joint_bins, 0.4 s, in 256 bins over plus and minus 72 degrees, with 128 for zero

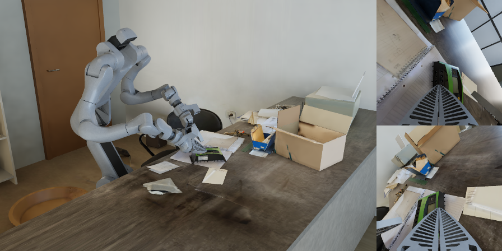R joints -60 -29 -2 -123 67 -62 -3, 471 -27 88, 49 67 -56, 39 -74 -54, 0. L joints 86 8 -5 -145 -87 43 53, 405 122 87, 68 -28 -68, 36 -69 63, 0. Camera 987 -1664 856, -33 88 -34, 94 35 0

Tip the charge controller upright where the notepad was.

130 128 126 131 127 129 129 0 126 129 128 130 127 128 128 0
